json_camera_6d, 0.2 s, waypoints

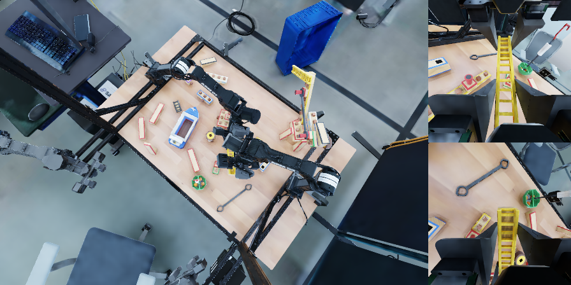R 81 112 971, -31 44 84, -95 -8 -31, 31. L 76 24 1010, -16 95 26, -95 -7 -31, 31. Camera 1109, 0 -24 -97
{"right": {"position": [0.081, 0.112, 0.971], "rotation": [0.067, 0.895, -0.441, -0.949, -0.080, -0.306], "gripper": 0.031}, "left": {"position": [0.076, 0.024, 1.010], "rotation": [0.276, 0.298, -0.914, -0.948, -0.075, -0.311], "gripper": 0.031}}

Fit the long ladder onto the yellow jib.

{"right": {"position": [0.081, 0.112, 0.971], "rotation": [0.067, 0.895, -0.440, -0.948, -0.080, -0.307], "gripper": 0.000}, "left": {"position": [0.077, 0.022, 1.011], "rotation": [0.277, 0.298, -0.914, -0.948, -0.074, -0.311], "gripper": 0.049}}
